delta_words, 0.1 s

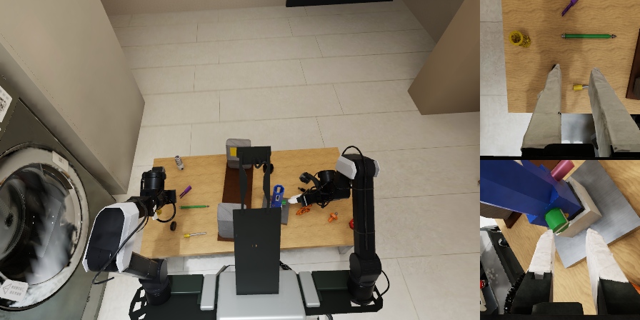R 195 1065 506, -80 58 16, 54 55 64, 26. L -300 892 451, -3 81 58, 100 0 5, 25. Camera 1439, -2 83 56, 100 3 0

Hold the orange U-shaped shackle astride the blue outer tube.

R right 1 up 17 away 6 tipnear 13 cw 9 tipright 3 close 1 L right 0 tipaway 0 close 1
